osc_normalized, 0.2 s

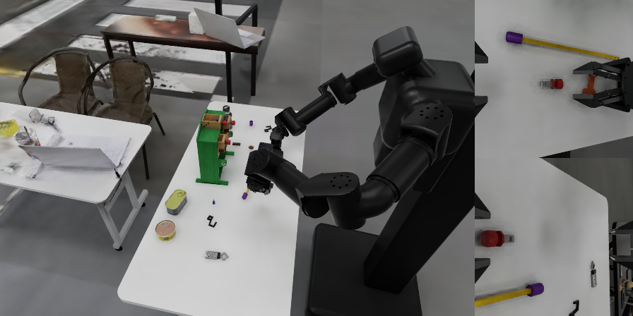R 417 -2 33, 2 88 -47, 100 -2 0, 39. L 430 170 132, -1 -42 -91, -100 2 0, 33. Camera 330 950 1042, 17 -70 -69, -97 -24 0

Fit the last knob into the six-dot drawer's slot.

[-0.001, 0.052, -0.030, 0.000, 0.000, 0.000, 0.26, 0.000, 0.000, 0.000, 0.000, 0.000, 0.000, 0.37]
